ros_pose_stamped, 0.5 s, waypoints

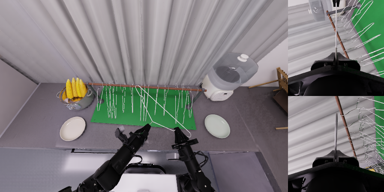R 274 -179 341, 96 27 5, -6 36 -93, 2. L 271 -24 404, 76 -59 -29, -6 38 -92, 2. Camera 150 -9 865, 53 0 -85, 0 -100 0
right_pose: {position: {x: 0.2738, y: -0.1787, z: 0.3406}, orientation: {x: -0.463, y: 0.513, z: -0.324, w: 0.647}}
right_gripper: {position: 0.0022}
left_pose: {position: {x: 0.2706, y: -0.0239, z: 0.4041}, orientation: {x: -0.256, y: 0.760, z: -0.497, w: 0.331}}
left_gripper: {position: 0.0022}

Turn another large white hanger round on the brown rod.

right_pose: {position: {x: 0.2682, y: -0.1773, z: 0.3413}, orientation: {x: -0.459, y: 0.513, z: -0.326, w: 0.648}}
right_gripper: {position: 0.0600}
left_pose: {position: {x: 0.2705, y: -0.0219, z: 0.4056}, orientation: {x: -0.255, y: 0.760, z: -0.498, w: 0.331}}
left_gripper: {position: 0.0000}
